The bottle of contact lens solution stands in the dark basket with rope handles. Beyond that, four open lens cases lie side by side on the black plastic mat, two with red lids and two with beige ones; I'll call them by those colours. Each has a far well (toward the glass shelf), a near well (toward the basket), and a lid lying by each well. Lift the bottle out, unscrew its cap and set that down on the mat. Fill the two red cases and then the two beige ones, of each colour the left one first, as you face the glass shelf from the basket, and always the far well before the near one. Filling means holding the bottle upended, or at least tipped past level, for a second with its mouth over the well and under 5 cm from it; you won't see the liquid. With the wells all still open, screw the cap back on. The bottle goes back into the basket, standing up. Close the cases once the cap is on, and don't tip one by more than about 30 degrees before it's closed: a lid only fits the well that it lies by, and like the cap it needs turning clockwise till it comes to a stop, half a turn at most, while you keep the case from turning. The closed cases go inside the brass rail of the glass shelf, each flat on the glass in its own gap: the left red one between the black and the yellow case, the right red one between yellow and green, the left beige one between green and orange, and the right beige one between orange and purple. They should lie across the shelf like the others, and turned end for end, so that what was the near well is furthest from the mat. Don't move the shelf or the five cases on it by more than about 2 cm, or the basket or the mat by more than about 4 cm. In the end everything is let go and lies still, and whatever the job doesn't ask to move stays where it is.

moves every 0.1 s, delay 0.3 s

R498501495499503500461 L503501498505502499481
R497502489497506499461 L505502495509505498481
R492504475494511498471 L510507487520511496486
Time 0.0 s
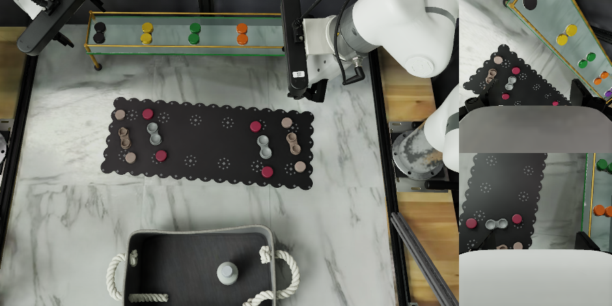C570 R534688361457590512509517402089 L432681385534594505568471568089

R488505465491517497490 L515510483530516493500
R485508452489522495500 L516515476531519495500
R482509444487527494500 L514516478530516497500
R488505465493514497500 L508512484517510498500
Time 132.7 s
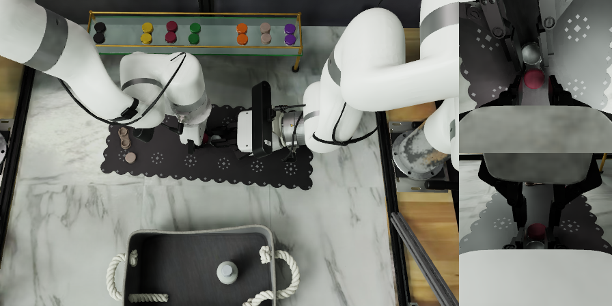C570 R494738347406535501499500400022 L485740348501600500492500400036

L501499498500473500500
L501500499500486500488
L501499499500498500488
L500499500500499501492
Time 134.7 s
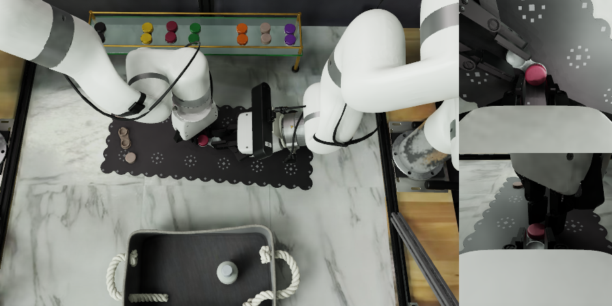C570 R494738346406535500500500400022 L485741350500600500422500437028

R500500503 L501499499
R500500503 L501499498
R500500503 L501498498
R500500503 L501498498
R500500503 L501499499
R500500503 L501499499
R500500503 L501498498
R500500503 L501498498
R500499503500501500524 L501499499
R500499503500501500524 L501499499
R507498502500500500518 L501499499
R513496500500500500505
R531493499 L500495500500495500500
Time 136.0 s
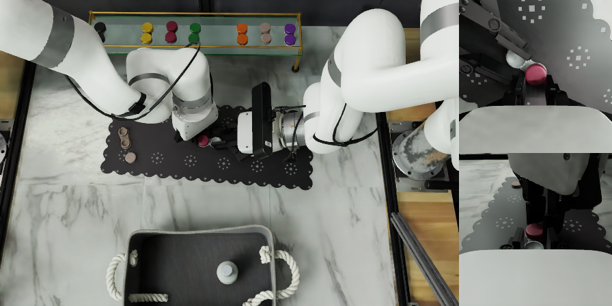C570 R494738346406535501499500400034 L486741349500600500422500437028

R545489499 L499491500500490500500
R552490499 L500492498500476500500
R551489499 L500496497500462500500
R538492499 L500499496500455500500
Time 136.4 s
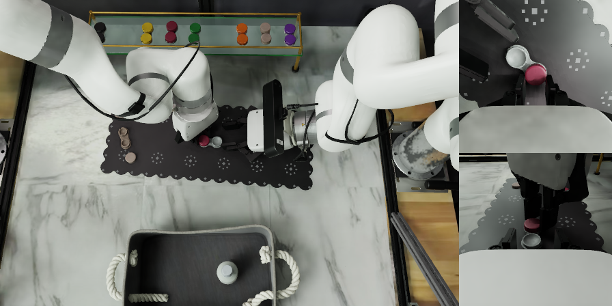C570 R503735346406534501499500400045 L486739349500600500426500433028

R524495499 L500499495500449500500
R511497499 L501500494500448500500
R504499500 L501499495500447500500
L502500496500447500500
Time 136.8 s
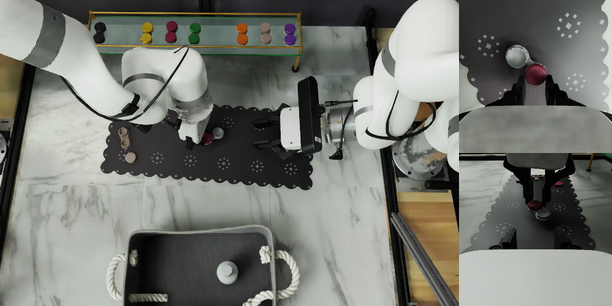C570 R520731346406535501499500400045 L486737348500600500479500402028

L503500496500447500500
L507500497499448500500
L510501498500448500500
L512501499500448500500
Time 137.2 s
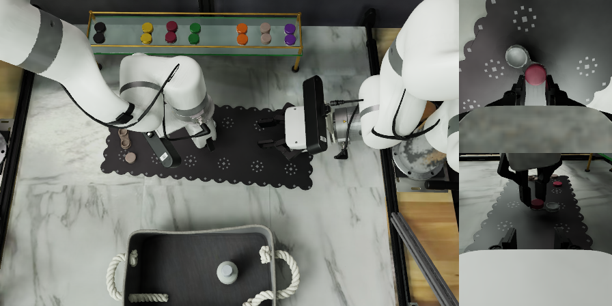C570 R522731346406534501499500400045 L487737346500600500560500420028

L514501499500447500500
L514501500500447500500
L514502500500448499500
L513502500500454500500
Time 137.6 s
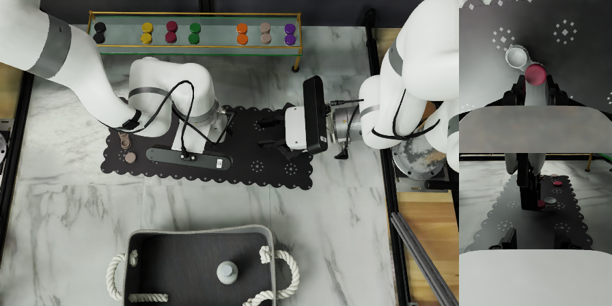C570 R522731346406534501499500400045 L490737345500600500598500481028

L511502500500462500500
L508505500500476499500
L504510501500488500500
L500508500500495501500
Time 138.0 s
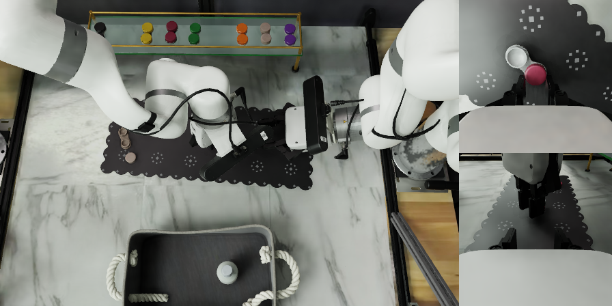C570 R522731346406535501499500400045 L496738345500600500577500563028

L500503500
hold
hold
hold
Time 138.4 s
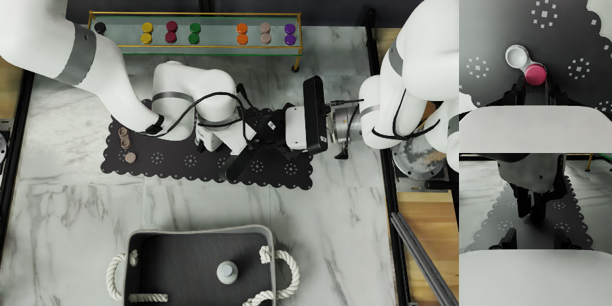C570 R522731346406535501499500400045 L497740345500600500565500576028

hold
L500500500500500500514
L500500500500500500513
L500493501500500500510
L499486501
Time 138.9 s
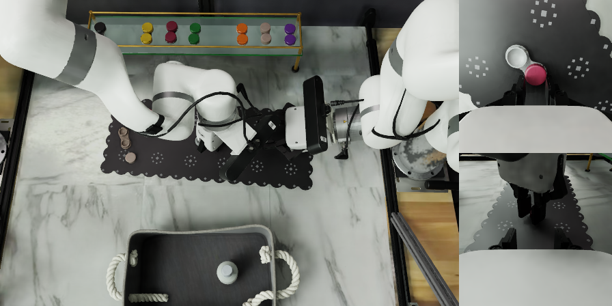C570 R522731346406535501499500400045 L498740345500600500565500576029

L494484505500506499500
L488487509500511499500
L474494517500519500500
L464499523500527500500
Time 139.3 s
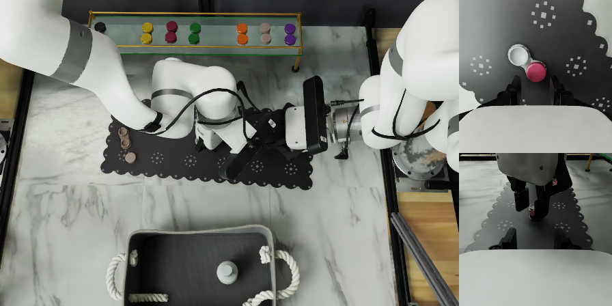C570 R522731346406535501499500400045 L497737345500600500567500574040

R494502500 L452502530500533501500
R488503500 L446502532501538501500
R474506500 L444502533501538501500
R462509500 L444503533500538501500
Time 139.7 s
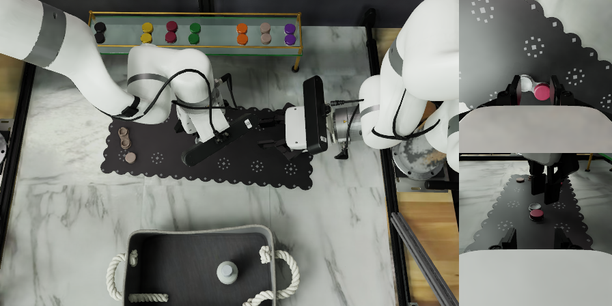C570 R521731346406535501499500400045 L486734353501600500589499545040

R458510500 L453502527500530501500
R458510500 L461501522500524501500
R465508500 L475501515500516501500
R471506500 L484501509500509500500
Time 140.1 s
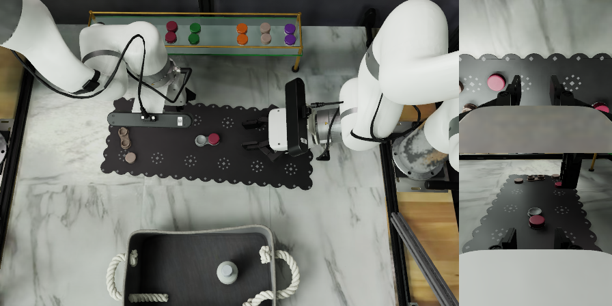C570 R510734346406535501498500400045 L465734367501600500599499487040

R479504500 L493500504500505500500
R484503500 L497500501
R491502500
R497500500
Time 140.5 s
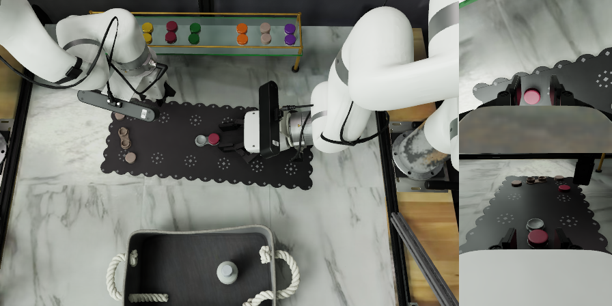C570 R497737346406535501499500400045 L456735372500600500594500465040

hold
hold
hold
hold
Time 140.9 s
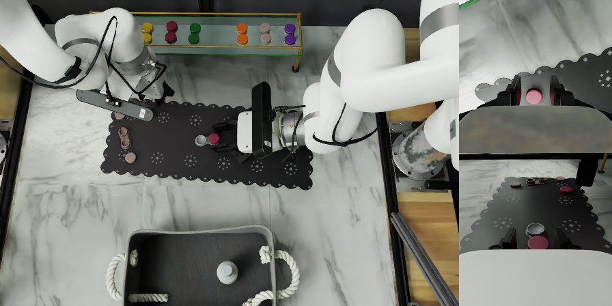C570 R494738346406535501499500400045 L456735372500600500593500464040

R498500502 L498501496
R496500503 L496502491
R497500503 L491504480
L488506473
L490510479
L493512488
L496512494
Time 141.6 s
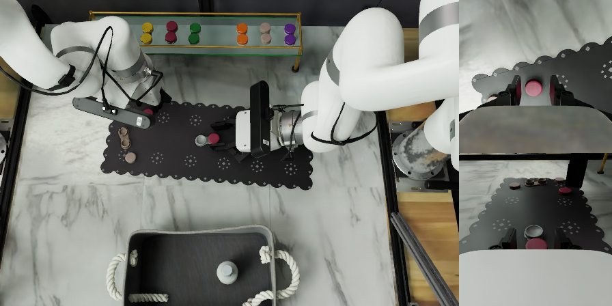C570 R493738347406535501499500400045 L454735368501600500594500465040

L498512498
L499507499500500500483
L499502499500500500483
L500500500500500500488
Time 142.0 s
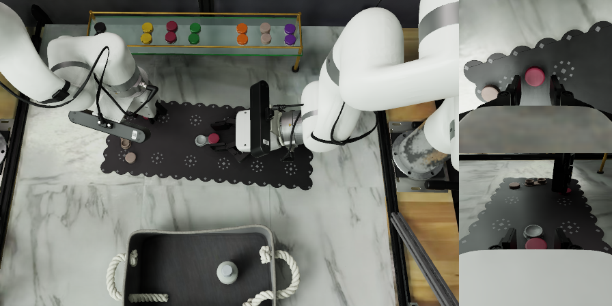C570 R493738347406535501499500400045 L451740362501600500593500465040

L500501500500500500495
L500494500500500500495
L500487500500500500495
L510484495500502500505
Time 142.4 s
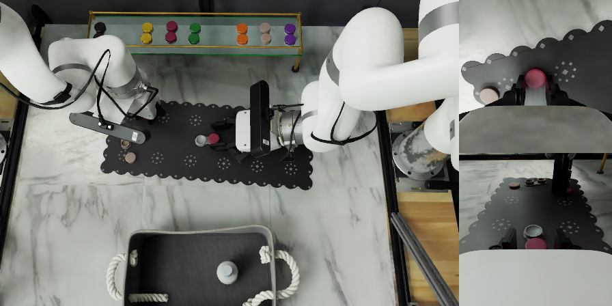C570 R493738347406535501499500400045 L451741362501600500594500465028

L519486491500504500500
L535491484500508499500
L547497477500510499500
L554499473500511499500
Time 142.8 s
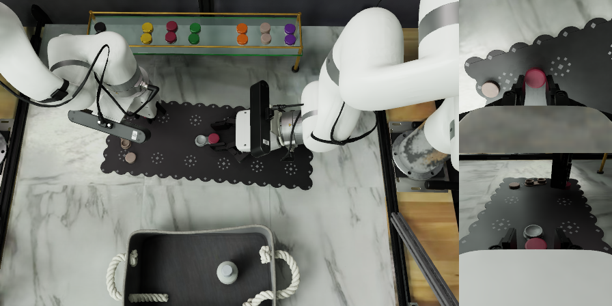C570 R493738347406535501499500400045 L453737361500600500593500463028

L556498473500512499500
L548498477500511499500
L540499481500508499500
L524504489500504500500
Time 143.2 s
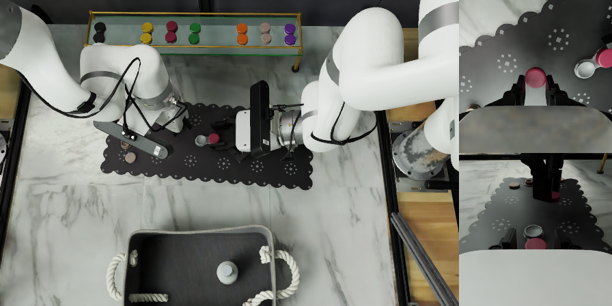C570 R493738347406535501499500400045 L471735351500600500586500449028

L511509496
L503506499
L501502499
hold
